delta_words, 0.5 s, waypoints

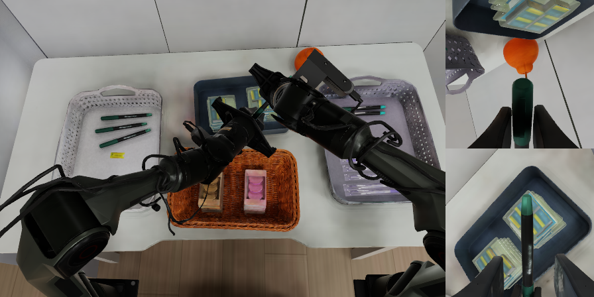R 88 607 386, 2 79 61, 74 40 -54, 33. L 37 687 378, 41 57 71, -72 -29 64, 14. Camera 864, -5 92 40, 100 6 0

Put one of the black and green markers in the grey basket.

R left 14 down 48 away 17 tipaway 0 close 1 L right 0 tipaway 0 close 14
